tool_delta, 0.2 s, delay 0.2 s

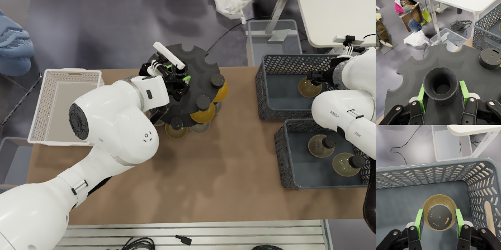R 470 756 434, 4 88 47, 100 0 -9, 53. L -27 614 367, 53 56 64, 76 2 -65, 51. Camera 862, 0 95 32, 100 0 0

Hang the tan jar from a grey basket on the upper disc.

R500500500500500500479 L499500500500500500470
